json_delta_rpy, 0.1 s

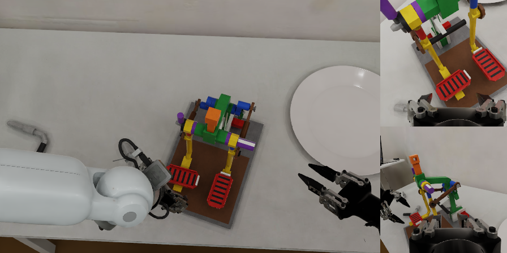R 431 -214 221, 58 72 -37, 72 -67 -17, 34. L 427 64 102, 43 -23 -88, -69 -70 -16, 89. Camera 113 -1 1092, 42 3 -91, 8 -100 0

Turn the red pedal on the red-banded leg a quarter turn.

{"right": {"grip": 0.39}, "left": {"position": {"x": 0.5, "y": 1.0, "z": -0.1}, "rotation": {"roll": 0.5, "pitch": -2.2, "yaw": -3.6}, "grip": 1.00}}
